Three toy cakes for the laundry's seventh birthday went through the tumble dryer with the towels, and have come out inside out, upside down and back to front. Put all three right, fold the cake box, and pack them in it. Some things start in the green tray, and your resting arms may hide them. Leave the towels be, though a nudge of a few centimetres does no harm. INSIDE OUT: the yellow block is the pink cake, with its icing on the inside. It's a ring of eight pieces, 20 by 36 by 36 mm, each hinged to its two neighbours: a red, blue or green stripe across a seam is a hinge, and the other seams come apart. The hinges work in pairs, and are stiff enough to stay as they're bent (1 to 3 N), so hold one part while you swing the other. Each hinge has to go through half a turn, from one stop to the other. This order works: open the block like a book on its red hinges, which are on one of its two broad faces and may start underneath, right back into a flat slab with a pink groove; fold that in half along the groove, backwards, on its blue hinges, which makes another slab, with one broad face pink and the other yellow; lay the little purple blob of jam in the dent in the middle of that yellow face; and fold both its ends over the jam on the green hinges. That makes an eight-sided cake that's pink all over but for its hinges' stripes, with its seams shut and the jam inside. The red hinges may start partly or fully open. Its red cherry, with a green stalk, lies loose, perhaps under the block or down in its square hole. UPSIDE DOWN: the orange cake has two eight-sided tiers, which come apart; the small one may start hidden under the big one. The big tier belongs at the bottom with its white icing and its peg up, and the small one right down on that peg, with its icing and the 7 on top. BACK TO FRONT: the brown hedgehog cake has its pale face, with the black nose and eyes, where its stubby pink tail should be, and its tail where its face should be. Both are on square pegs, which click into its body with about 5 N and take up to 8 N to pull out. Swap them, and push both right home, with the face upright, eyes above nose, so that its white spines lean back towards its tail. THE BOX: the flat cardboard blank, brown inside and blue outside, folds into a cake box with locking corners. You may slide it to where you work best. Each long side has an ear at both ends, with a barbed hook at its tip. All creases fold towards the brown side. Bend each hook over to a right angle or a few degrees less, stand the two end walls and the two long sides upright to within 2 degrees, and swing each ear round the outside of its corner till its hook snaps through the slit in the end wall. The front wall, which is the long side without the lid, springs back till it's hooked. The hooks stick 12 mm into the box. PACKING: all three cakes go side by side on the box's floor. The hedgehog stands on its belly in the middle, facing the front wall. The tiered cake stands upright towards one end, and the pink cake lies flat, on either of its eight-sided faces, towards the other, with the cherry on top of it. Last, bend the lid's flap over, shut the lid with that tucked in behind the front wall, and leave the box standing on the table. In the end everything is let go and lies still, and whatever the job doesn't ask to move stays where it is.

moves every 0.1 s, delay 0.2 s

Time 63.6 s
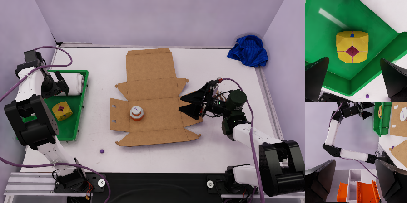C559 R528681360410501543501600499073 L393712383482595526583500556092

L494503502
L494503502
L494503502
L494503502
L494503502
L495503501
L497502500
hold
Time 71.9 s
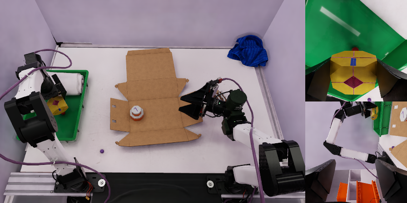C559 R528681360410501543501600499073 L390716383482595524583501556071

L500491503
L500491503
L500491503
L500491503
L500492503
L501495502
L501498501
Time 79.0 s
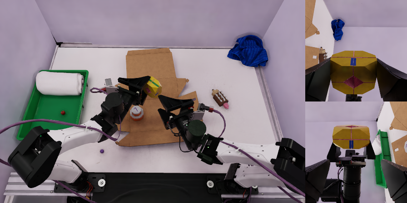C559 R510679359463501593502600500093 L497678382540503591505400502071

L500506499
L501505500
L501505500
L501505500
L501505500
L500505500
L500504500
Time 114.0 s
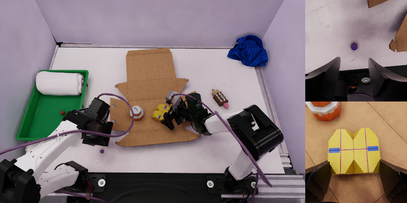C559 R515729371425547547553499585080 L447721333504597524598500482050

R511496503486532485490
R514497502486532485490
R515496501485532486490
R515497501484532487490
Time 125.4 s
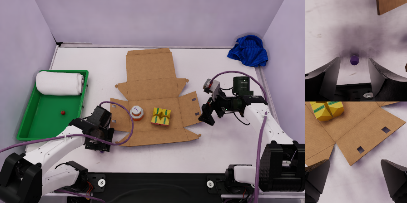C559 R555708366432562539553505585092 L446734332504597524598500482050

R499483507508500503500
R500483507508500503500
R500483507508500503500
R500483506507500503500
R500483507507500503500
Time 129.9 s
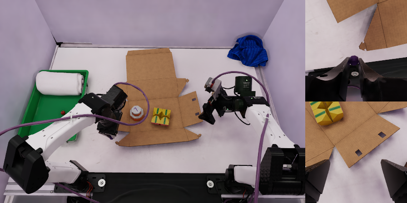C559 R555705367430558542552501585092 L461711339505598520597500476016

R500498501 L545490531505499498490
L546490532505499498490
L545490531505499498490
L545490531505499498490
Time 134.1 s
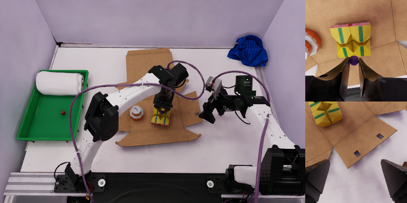C559 R555704368430557543552500585092 L513715369507597523596501470016

hold
L499507502
L498513504
L498514504
L499518502
L498521501
L497521501
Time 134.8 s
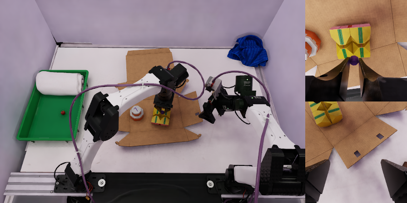C559 R555704368430557543552500585092 L513716370507597524596501471016

L497520502
L497516502
L498515502
L497516501
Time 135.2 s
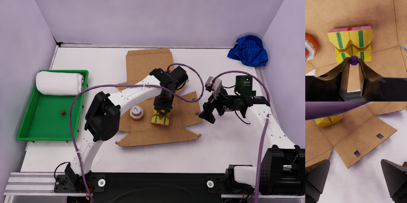C559 R555704368430557543552500585092 L513719369506597523596501471016

L496517501
L496516500
L496512501
L496510501
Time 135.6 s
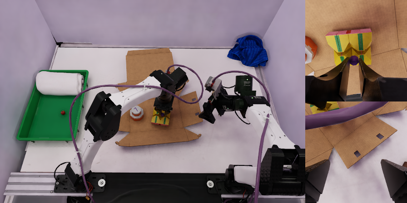C559 R555704368430557543552500585092 L513721370507597524596501471016

L496509501
L496509500
L495509500
L495509500
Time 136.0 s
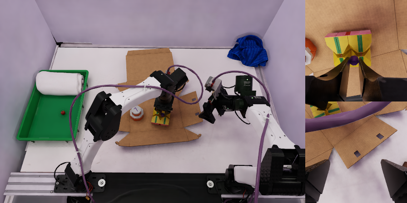C559 R555704368430557543552500585092 L514722370507597524596500471016

L495509500
L495509500
L495509500
L495507500
L497504501
L499502501
hold
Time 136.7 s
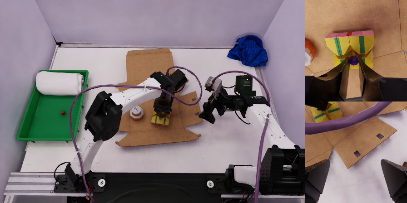C559 R555704368430557543552500585092 L513724370506597523596501471016

hold
hold
hold
L497502500
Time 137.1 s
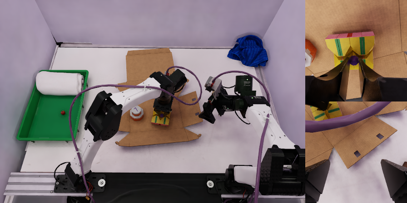C559 R555704368430557543552500585092 L513724370506597523596501471016

L495502500
L495501501
L497499500
L499497499
L499497499
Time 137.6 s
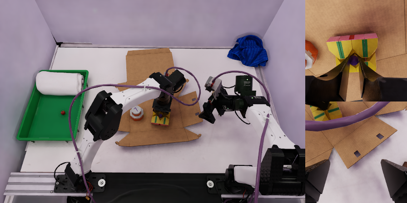C559 R555704368430557543552500585092 L512726370505597523596502471016

L499497499
L499497499
L499496499
L499497499
L499497499
L499497499
L499497499
L499497499
L499497499
L499497499
L499497499
L499497499
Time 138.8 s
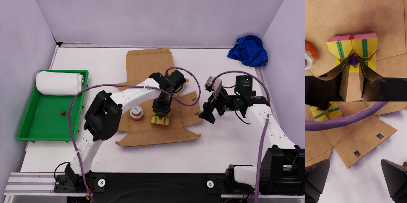C559 R555704368430557543552500585092 L512726370506597523595501470016

L500497499
L499497499
L499497499
L500497499
L500497499
L499497499
L500497499
L500497499
L500497499
L499497499
L499497499
L500497499
L500497499500500499516
L500497499500500499516
L499497499499500500516
L500501499499500500505
L502501498
L504501499
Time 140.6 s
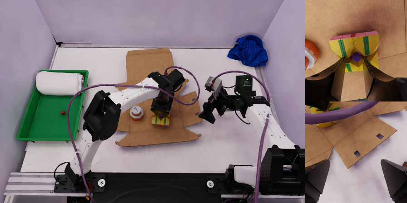C559 R555704368430557543552500585092 L511725370506597523596501470031

L504500499
L504500499
L504500500
R485503499501496503500 L504488500
R470505499502491505500 L504475500
R459507498503488507500 L505465500
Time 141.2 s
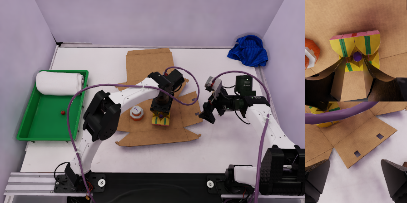C559 R555703368430557543552500585092 L510725370506597523596502470031

R451512496502486509500 L502457502
R450515496501486510500 L496458501
R452513498501487510500 L489462498
R451510499503487510500 L478464498
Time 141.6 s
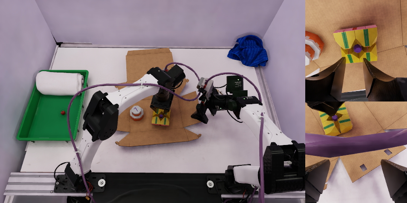C559 R544704367423552536542499591092 L510718370505597523595502470031

R451509498503487511500 L472466499502500497500
R452509497504487510500 L467470498503501496500
R458516497503488509500 L461478496502501497500
R464522498503490508500 L461485497502502497500
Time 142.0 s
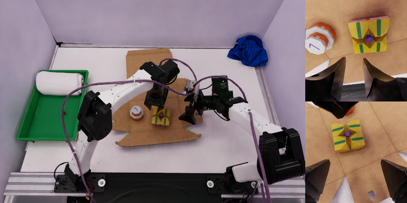C559 R530707367414545525529501596092 L502711370504598521596503471031

R469527497502491508500 L463489500502502497500
R478520497502494506500 L478491503503502496500
R486510497502496504500 L479490504504503496500
R493501498503498503500 L477490503504503496500
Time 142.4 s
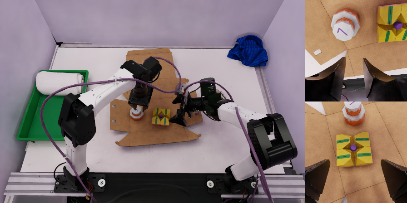C559 R520714368409539517519501598092 L486708368502598520596504473031

R495500497502499502500 L468490501503503496500
R496502495 L477489503503502496500
R497503494 L477489504504503496500
R497504494 L476491503503504496500
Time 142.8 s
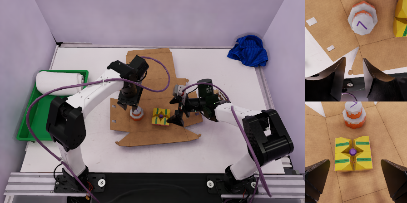C559 R518715369408536516517499598092 L475706368502598520596503473031

R497504494 L470493500502504497500
R497504493 L475492503502502497500
R497504493 L481491504503503497500
R497504493 L487493502503504497500
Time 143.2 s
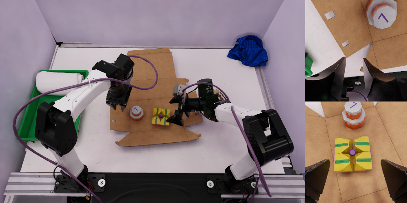C559 R518714369408536517518499598092 L463704367503598521596503474031

R497504494 L488495501502504497500
R497504494 L489494502502503497500
R498504494 L492493504503503497500
R499504495 L495495503502503497500
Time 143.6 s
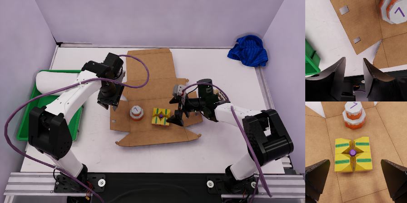C559 R518714368408536516517499599092 L458704367504598521596502473031

R499504495 L496496502502502498500
R499504495 L497496503502502497500
R499504495 L497495503502502497500
R499504495 L497495503502502497500
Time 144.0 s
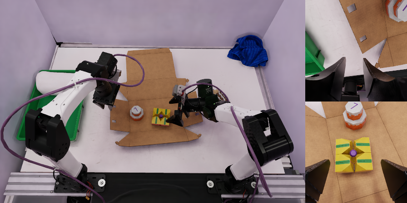C559 R517714368408536516517499599092 L454703367504598521596502472031

R499504495 L500495503502502498500
R499504495 L503496503502502498500
R499503496 L505497503502501498500
R500502498 L505497502502501498500
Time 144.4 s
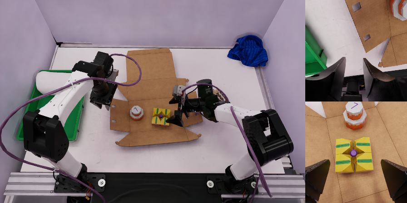C559 R517715368408536516517500599092 L451703367504597522596502471031

L505497502502501498500
L505496503502501497500
L506496504502501497500
L506496504502501497500
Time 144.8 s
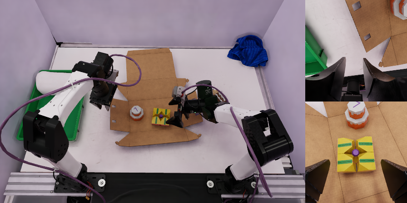C559 R517715367408536515517500599092 L451703367504598521596502471031

L506496504502501498500
L506496504502501498500
L506496504502501498500
L506496504502501498500
L506496504502501498500
R500503500500499500500 L505496504502501498500
R500507500500498500500 L505496504
R500509501 L505496504
R501512501500497500500 L504496504
R501514501501497500500 L504496504
R501513501501496500500 L504496505
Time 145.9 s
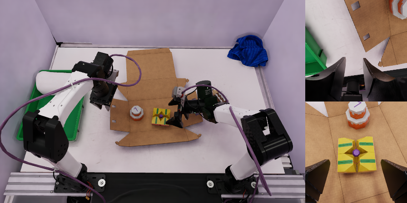C559 R517716367408535514515501599092 L451703367505598521596501471031

R501510501501497500500 L504496504
R502507502 L504496505
R502503503 L504496505
R502502503 L504496505
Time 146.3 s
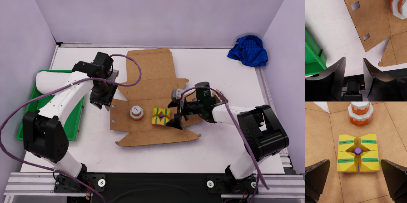C559 R516720366407536511513501599092 L452703367505598521596501471031

R502502503 L504496504
R501502503 L504496505
R501502503 L503496505
R502502503 L503496505
R502502503 L503496505
R501502503 L503496505
R501502503 L503496505
R502502503 L503496505
R502503503 L503496505
R502502503 L502497504
R501502503 L501498503
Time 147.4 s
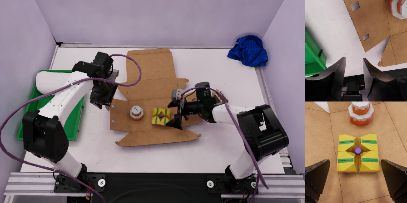C559 R517720366407535511512501599092 L452703367506597522596501471031

R501502503
R502502503
R502503503
R502503504
R503502505
R503502505
R503502504
R502502504
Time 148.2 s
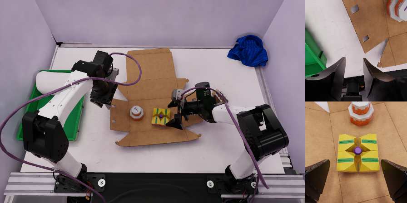C559 R517720366407535511512501599092 L452702368506597523596501471031

R502502503
R502502503
R502502503
R502502503
R502502503
R501502503
R500501502
R499499502
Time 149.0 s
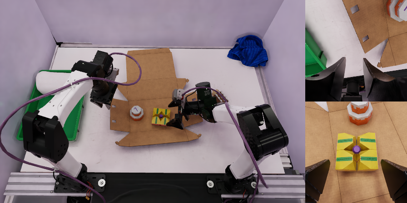C559 R517720367407535511512500599092 L452702368506597523596501471031

R499498502
R499498502
R499498502
R499498502
R499498502
R499498502
R500498501
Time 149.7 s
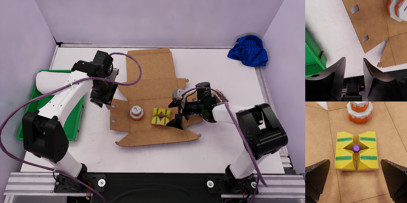C559 R517721367407536511512500599092 L452702368506597523596501471031

hold
hold
hold
R500506500
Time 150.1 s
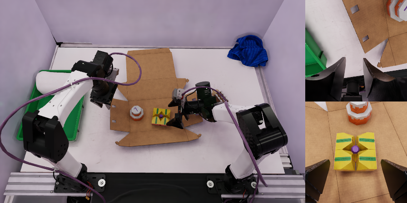C559 R517720367407535511512500599093 L452702368506597523596501471031

R500512500
R500516500
R500517500
R500514500
R501510498
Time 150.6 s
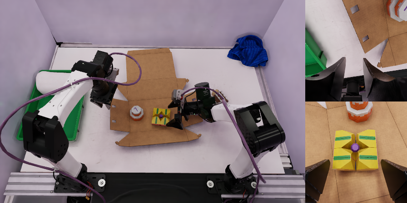C559 R517724368407536510512502599093 L452702368506597523596501471031

R501511497
R502511496
R502513496
R502515495
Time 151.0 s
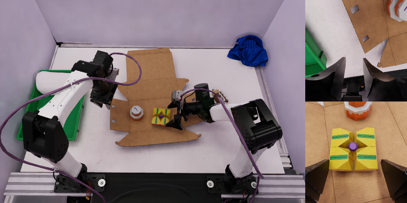C559 R517725368407536511512501599093 L452702368506597523596501471031

R502512496
R502508496
R502505496
R502504496
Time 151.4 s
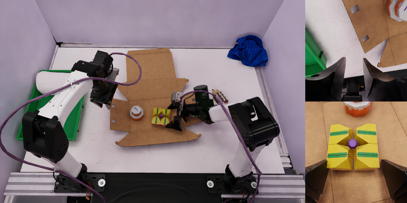C559 R517728368407536510512501599093 L452702368506597523596501471031

R502504496
R502505495
R502505495
R502505495
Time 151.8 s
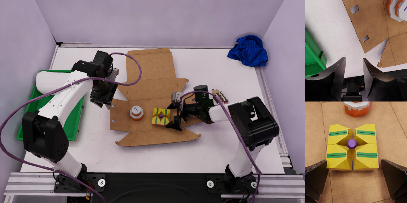C559 R517728369407535511512500599093 L452702368506597523596501471031

R502505495
R502505495
R502505495
R502504496
R501502498
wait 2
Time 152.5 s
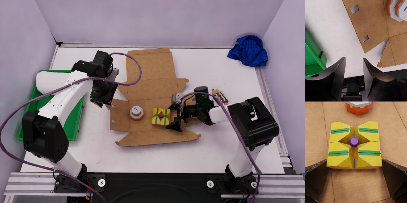C559 R517729368407536511512500599093 L452702368506597523596501471031

R500501499501500500460
R500501499500500500460
R501501499500500500460
R501503498499501499460
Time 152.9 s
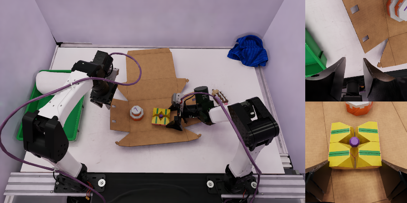C559 R517729368407535511511500599077 L452702368506597523596501471031

R501503498499501499460
R501503498499501499460
R501503498
R501503498
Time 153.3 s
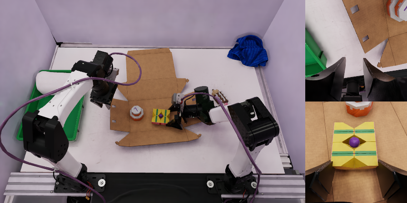C559 R517729368407534511511499599071 L452702368506597523596501471031

R501503498
R501503499
R501503499
R501503499
